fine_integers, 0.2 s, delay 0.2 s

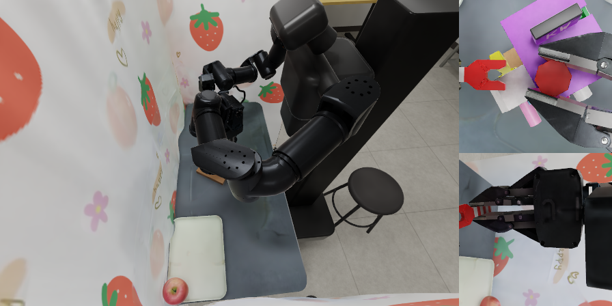R 316 -6 299, -19 95 -23, 98 19 0, 22. L 274 80 287, 0 -1 -100, -89 -46 1, 12. Camera 323 575 956, -5 -56 -83, -100 10 0
31583,-578,29862,-12160,-14751,-9577,2196,27426,7982,28667,26726,-16285,113,1192

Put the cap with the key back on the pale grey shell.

31869,-628,29768,-12271,-14761,-9620,0,27923,6745,28845,26727,-16468,-147,0
